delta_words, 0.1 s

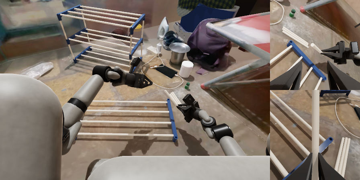R 250 600 451, -52 45 72, 72 -22 66, 9. L 70 465 499, 87 43 23, 46 -57 -68, 39. Base. Camera 747, 0 72 69, 100 -1 0

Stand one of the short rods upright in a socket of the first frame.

R left 33 up 15 away 9 tipaway 7 ccw 6 tipleft 2 close 9 L right 4 down 3 away 2 tipaway 0 open 1 B500500500
